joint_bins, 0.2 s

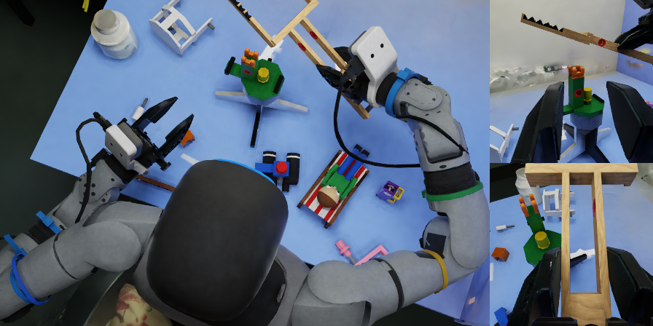R joints -63 -55 33 0 62 41 39, 341 -31 231, 31 84 -44, 93 -37 -5, 33. L joints 55 49 10 -48 -38 -28 -7, 186 148 230, 89 -43 16, -44 -90 0, 32. Camera -14 -32 1008, 20 8 -98, 36 -93 0

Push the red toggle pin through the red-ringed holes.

105 152 147 144 110 122 150 0 128 128 128 128 128 128 128 104
